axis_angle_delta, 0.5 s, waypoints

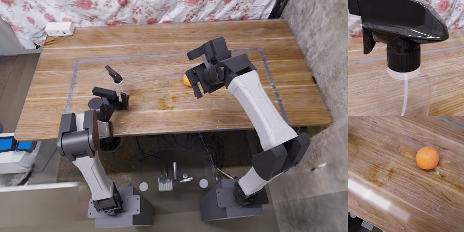R 353 -123 232, 50 21 -84, 43 -90 3, 73. L 487 240 41, 94 -31 -15, -32 -95 0, 73. Camera -82 22 873, 47 -3 -88, -7 -100 0

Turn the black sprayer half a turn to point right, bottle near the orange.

right position: -0.2 1.1 0.6; rotation: -0.07 0.37 0.92 3.7
left position: 4.2 -1.0 -0.1; rotation: -0.41 -0.80 0.44 3.0
